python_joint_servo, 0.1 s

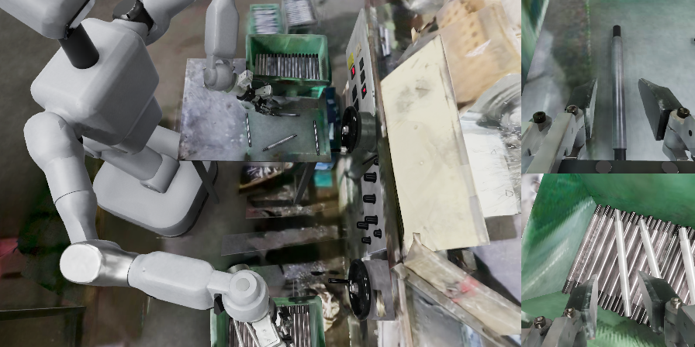R joints 28 47 -45 52 146 -38 74, 735 -435 176, 41 -17 -90, -63 -76 -14, 37. L joints 132 34 -62 -130 -112 -30 -67, 460 297 30, 73 23 -64, 30 -95 0, 37. Camera 639 -365 1113, -13 33 -94, 93 37 0
right.servo_j([0.489, 0.821, -0.779, 0.906, 2.553, -0.664, 1.293])
right.gripper.move(0.037)
left.servo_j([2.312, 0.596, -1.090, -2.277, -1.962, -0.528, -1.176])
left.gripper.move(0.037)

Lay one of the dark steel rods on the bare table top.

right.servo_j([0.487, 0.875, -0.872, 0.839, 2.526, -0.646, 1.252])
right.gripper.move(0.036)
left.servo_j([2.377, 0.589, -1.136, -2.237, -1.942, -0.518, -1.169])
left.gripper.move(0.036)
